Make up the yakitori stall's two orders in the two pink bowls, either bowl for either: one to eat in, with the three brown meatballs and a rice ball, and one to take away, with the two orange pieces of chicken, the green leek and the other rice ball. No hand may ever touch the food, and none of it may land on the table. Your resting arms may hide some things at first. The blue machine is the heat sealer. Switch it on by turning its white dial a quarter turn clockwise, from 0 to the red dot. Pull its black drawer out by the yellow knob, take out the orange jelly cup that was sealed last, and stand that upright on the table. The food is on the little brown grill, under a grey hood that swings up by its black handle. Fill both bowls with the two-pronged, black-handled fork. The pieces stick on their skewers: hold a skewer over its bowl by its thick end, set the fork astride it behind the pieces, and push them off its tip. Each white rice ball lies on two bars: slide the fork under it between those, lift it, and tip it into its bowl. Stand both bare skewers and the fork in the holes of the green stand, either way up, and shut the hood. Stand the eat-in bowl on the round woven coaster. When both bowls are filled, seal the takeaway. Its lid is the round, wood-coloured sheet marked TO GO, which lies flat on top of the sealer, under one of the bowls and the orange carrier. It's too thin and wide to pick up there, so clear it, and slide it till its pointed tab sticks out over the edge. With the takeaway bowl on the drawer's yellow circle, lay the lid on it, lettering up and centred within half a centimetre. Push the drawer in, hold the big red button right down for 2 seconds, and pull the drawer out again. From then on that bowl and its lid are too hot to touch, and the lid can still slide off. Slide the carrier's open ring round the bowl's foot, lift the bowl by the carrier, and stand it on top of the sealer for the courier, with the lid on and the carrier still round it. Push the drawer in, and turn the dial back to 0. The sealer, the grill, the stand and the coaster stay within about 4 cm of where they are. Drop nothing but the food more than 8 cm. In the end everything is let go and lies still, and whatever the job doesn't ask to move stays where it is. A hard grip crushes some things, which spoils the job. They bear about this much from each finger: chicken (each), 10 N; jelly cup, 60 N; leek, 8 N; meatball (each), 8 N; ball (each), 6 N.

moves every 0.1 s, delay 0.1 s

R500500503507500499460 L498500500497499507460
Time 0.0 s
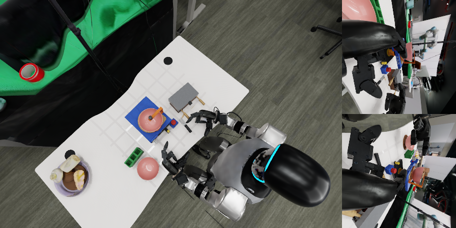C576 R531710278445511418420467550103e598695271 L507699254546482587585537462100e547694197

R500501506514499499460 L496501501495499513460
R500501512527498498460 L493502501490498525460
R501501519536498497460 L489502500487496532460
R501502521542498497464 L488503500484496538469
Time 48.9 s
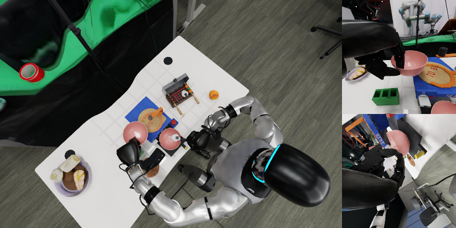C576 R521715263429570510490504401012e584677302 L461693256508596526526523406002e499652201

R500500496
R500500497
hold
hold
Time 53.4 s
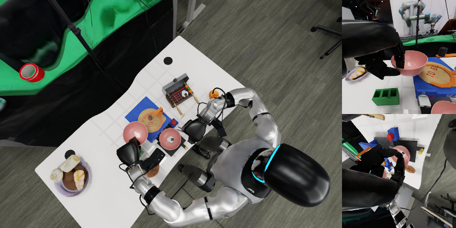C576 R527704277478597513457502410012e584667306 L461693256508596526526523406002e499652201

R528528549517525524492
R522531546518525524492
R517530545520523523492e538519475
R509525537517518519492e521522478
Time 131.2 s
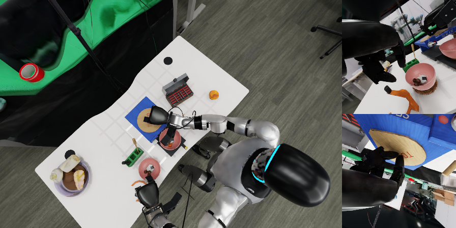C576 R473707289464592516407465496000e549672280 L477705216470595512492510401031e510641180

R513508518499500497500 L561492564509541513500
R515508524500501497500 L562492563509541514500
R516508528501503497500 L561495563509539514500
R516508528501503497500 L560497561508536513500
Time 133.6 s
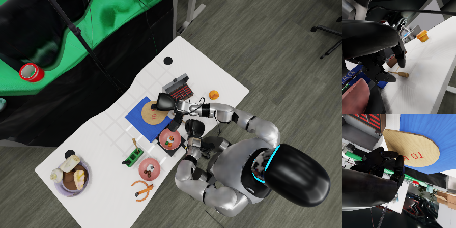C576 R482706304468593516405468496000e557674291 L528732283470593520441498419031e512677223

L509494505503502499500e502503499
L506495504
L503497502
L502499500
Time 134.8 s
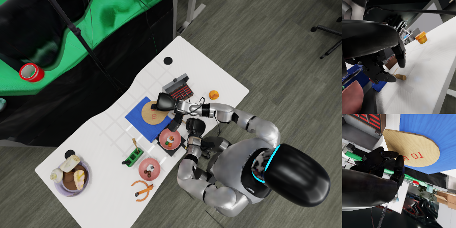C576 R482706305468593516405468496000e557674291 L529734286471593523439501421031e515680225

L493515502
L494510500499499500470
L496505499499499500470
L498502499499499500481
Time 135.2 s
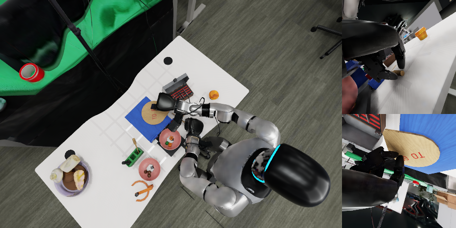C576 R482706305468593516405468496000e557674291 L527738286471593523439501421011e517681226

L499501500500499500492
L499501500500499500492
L499502499500499500492
L499491499
L499481499
L502475500
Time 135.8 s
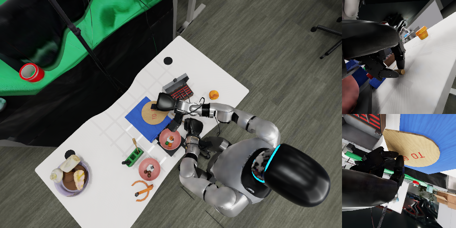C576 R482706305468593516405468496000e557674291 L526736285470593521440499420011e515680225

L503474503
L502483502
L502491502
L500496502
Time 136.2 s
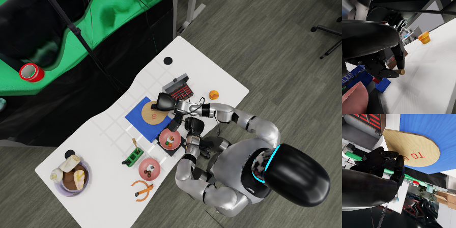C576 R482706305468593516405468496000e557674291 L527730285472593522440500420011e512677224

L499497503
L499497502
L498497502
L499497502
L500498502
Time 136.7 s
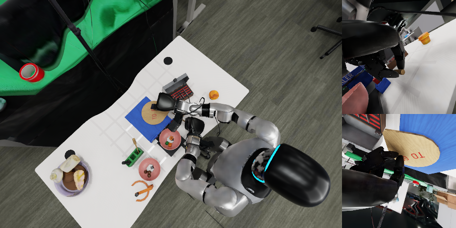C576 R482706305468593516405468496000e557674291 L527730286471593522440501420011e512677224

hold
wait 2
R503496502493499505528 L497494492498507503492
R506491503487498509528 L494488485497514505492
R510485503478497516523 L495480473494522507492
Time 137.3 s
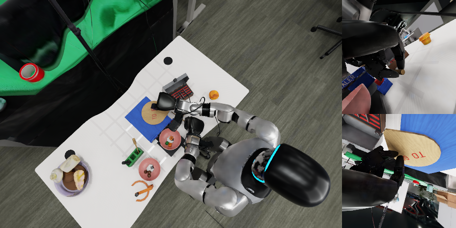C576 R483705305464593510407464497010e559674292 L524727285469592524435498424011e509673222

R512482505472497519516 L499478465492526508492
R514480505468497521511 L502478463491523506492
R514479504467498521508 L504480465491519505492
R515480505466500520507 L504486468495515500492
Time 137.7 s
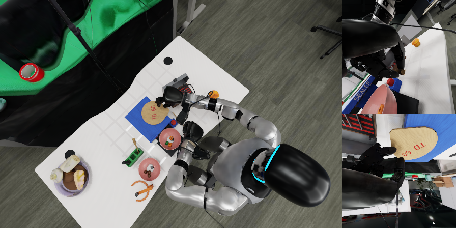C576 R487700306445581479416446511020e565677295 L522718273466591525419485443011e501662216

R516481506465501519506 L504490471500513495492
R517483506464502517506 L504492471505509490492
R518485506464502515505 L503491471507507488492
R517487505464503513505 L502490472508504485492
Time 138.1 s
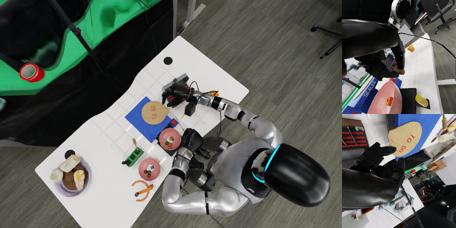C576 R492695307433558454427441533021e569680295 L521714265473591531413491452011e499656209

R516489502463503512505 L500490472508502484492
R515490497462503510505 L497489474507498484492
R514491495462503509505 L495488476507495485492
R513493494462504506505 L493487479506492485492
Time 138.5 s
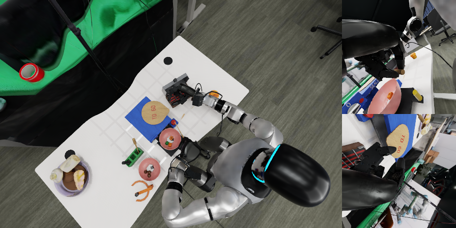C576 R499692309424522439436456563021e575686292 L519708255489590543413512452011e500652197

R512495495461504503505 L491487482506490485492
R511497493461503500505 L490487485506489486492
R509499492461503499505 L488487487506487487492
R508501491462503496505 L483485489506484486492
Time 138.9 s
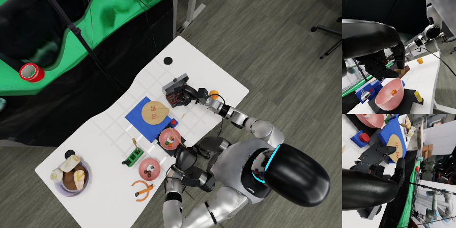C576 R503691308420495440441489580021e581690287 L515703250496587550422529445011e503649190

R508503491462502494505 L480483490506482485492
R507505490462501492505 L477484491505480485492
R506507491462501491505 L475485492505478485492
R504508490464500490505 L475486494504478484492
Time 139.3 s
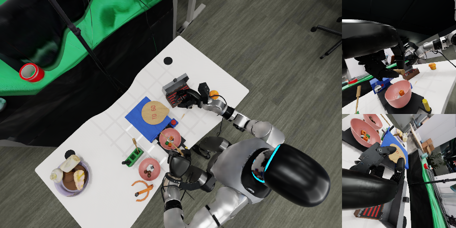C576 R505693308416478451446530579021e583692285 L508696248499583556440544433011e505646186

R504509491467500489505 L475487495504478483492
R503508491469500489505 L475489495504478483492
R502506491471499490505 L475490496503478483492
R501506491472499491500 L474491496503478483492
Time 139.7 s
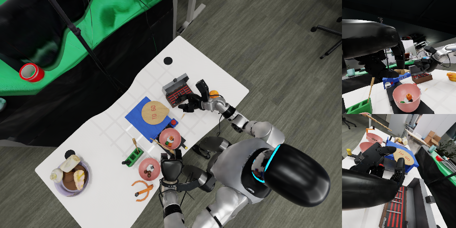C576 R506696307411475462455563563021e580692284 L501691248499580561467557425011e506645184

R500508492473498490500 L473492497502478482492
R499509492473498490500 L472493496502479482492
R498510492473498489500 L472494496503479481492e503502495
R498509492472497489500 L471493496503479481492e503503495
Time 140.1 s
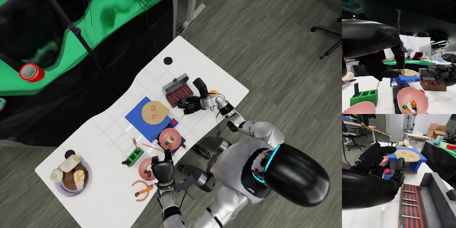C576 R506698307407477470466585541021e574690284 L493688248502578563497563422011e507644183

R497509492472497489500 L470492497504480482492
R497509491473497489500 L464489497505478479492
R496509492473497489500 L459491495506475473492
R496507493478497492500 L454492494508472468492
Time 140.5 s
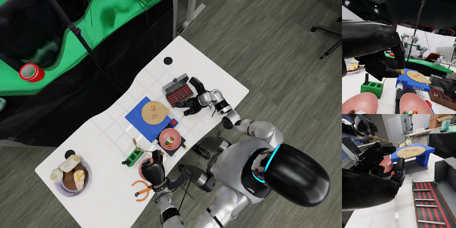C576 R505701307405483475478596517021e569687286 L485686247505575567526563427011e507645182

R496506492482497494500 L450491494510471465492
R500505497490499496500 L448493492512472464492
R501503500495500498500 L448493491513473463492
R502501501 L448495490513475464492
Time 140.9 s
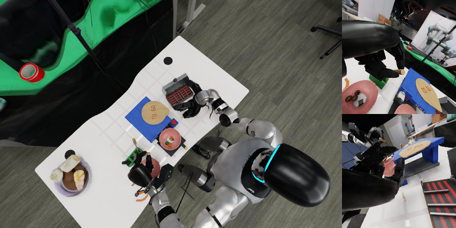C576 R503703305404485476485599497021e565684288 L468685246514561578575545451011e505647185

L447495489513475464492
L452498488512478468492
L457498487510479472492
L467498489507484480492
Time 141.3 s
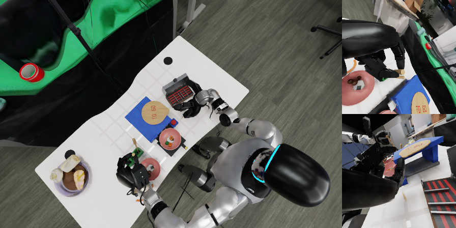C576 R503703305404484476485599496021e565684288 L454685245517544588596513475011e503649189

L474498489505487485492
L483497490503491493492
L488496492502494498492
L492495494501496501492
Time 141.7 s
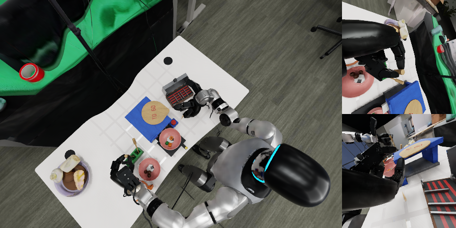C576 R503702305404484476485599496021e566684288 L449686244515539591599500483011e502650192

L492494494501496501492
L493495494501497501492
L493494494501497502492
L494495495501497502492
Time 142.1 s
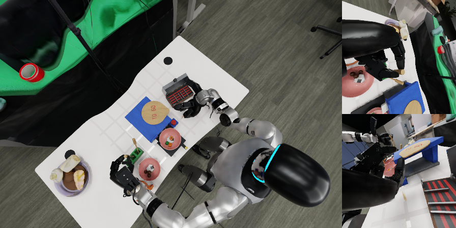C576 R503703305404484476485599496021e566684288 L448686243513539591599500485011e502650192

L497497498
L498498498
hold
hold
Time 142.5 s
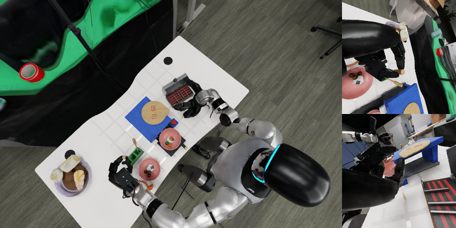C576 R503703305404484476485599497021e566684288 L447685243512538592599502487011e502650192

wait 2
R496506499501502497507 L500503504496501499492
R492511497501503494507 L500505508493502499492
R490516495502504491507 L500507509491502499492
R487517490501503491506 L501510508490502500492
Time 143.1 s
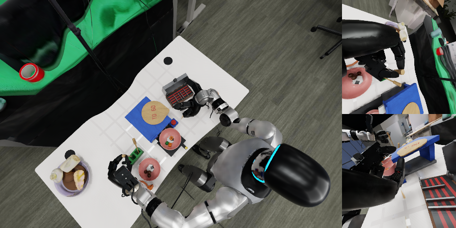C576 R503706307402491480491600499023e565684288 L447685245513542590599501485011e501650194

R484511489501502494506 L501510509489502500492
R483507490500501496505 L501509510489502500492
R482503491499499498505 L500511508489502500492
R483502489499498499505 L500513506490501500492
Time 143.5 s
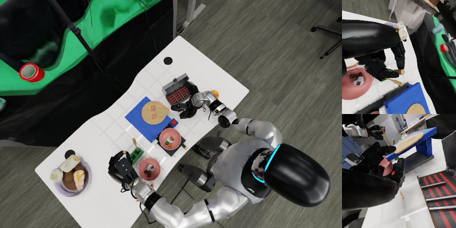C576 R499708306401496484496600501024e563683287 L447687249515550586599499483011e500650197

R484502488499498499505 L500515502493501500492
R486502492500499499505 L500516499496501500492
R489501492500498500475 L500518498
R494502493500498500475 L500520498
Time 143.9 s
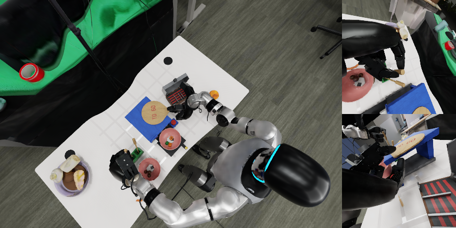C576 R493708303402496482496600500018e560680288 L447692250516554582598498483011e499652200

R498501496500499499485 L500522497
R498500498 L500523496
R498500498 L500523496
R498500497 L500521496
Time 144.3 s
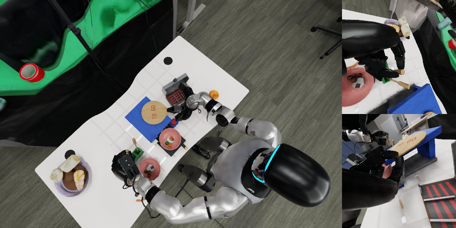C576 R493708303402496482496600500002e560680288 L447698249516554582598498483011e500656202

R499495498500500501500 L500514497
R499490498 L500507498
R499487498499500503500 L501504499498500500525
R497485495498499504500 L502504500498501499525
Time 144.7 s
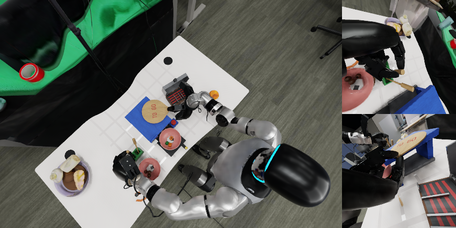C576 R493706304402497483497600502002e560680288 L447702248515554583599499483012e500659203

R498490495498499503500 L502504500498501499518
R497494494498499502500 L502504500498501499512
R498498494 L502503499498501500509
R498499494 L501502499498500500507
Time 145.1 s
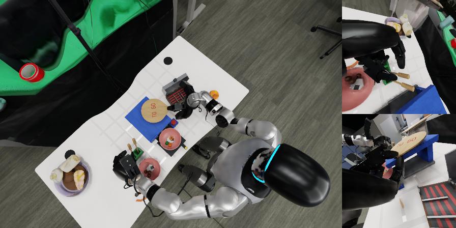C576 R494704304402496483496600501002e560680287 L447702248516555582598498483025e500659204

R497498494 L501501500499500500506
R497498494 L500500500500500500505
R498499495 L500499501500500500505
R499499498 L499499500500500500505
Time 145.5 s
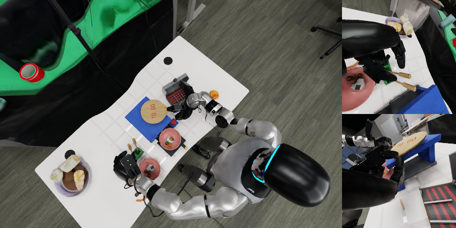C576 R493704303402495482495600500002e559680287 L448703248516556581598497483026e500659204

hold
hold
hold
hold
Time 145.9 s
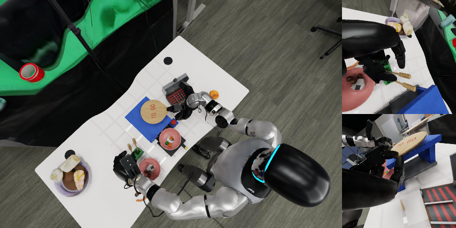C576 R493704303402495482495600500002e560681287 L447703248516556581598497483027e500658203

R502498497503495506500 L498493491
R504496495506491511500 L497487482
R507496491511485516500 L498485475498501501510
R510496496515483518500 L500487475496502501510
R511496493516481520500 L505495466484506505508
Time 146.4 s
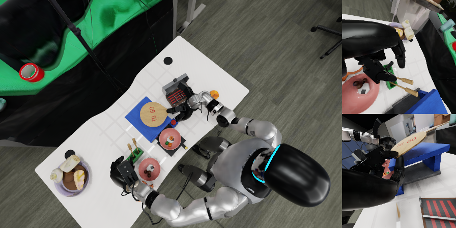C576 R493700299409476467473596506002e562681289 L446698240515558580599499483030e501654197

R511497491516480520500 L509501457474508509507
R512498490515481518500 L515510447464510511506
R514499490516481515500 L519517445460511512505
R519505482515481504500 L521522444458510513505
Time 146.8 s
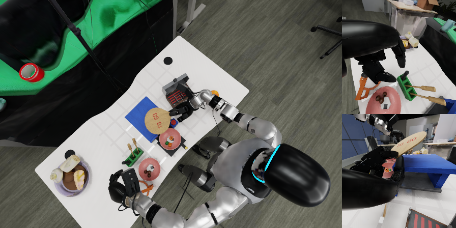C576 R497699293427464442449586510002e566680293 L449698221511585551596503474032e503647189

R525512476516481494500 L521522445458510514505
R528515473514483487500 L519521453463508512500
R528516475514486483500 L516521459467506511500
R525516478511489482500 L511518471476504509500
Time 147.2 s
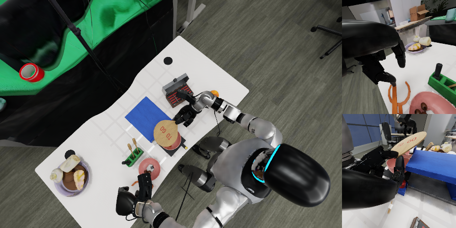C576 R505704284439480423455589513002e569682292 L454704206500599512593504464032e506643184

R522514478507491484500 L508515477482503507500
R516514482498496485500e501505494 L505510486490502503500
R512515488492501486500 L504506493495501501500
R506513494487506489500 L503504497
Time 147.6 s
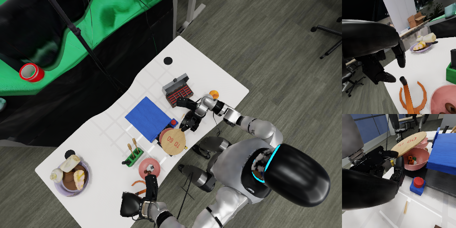C576 R512710275445497417475596513002e569685289 L456708199492599493591504460032e506644184

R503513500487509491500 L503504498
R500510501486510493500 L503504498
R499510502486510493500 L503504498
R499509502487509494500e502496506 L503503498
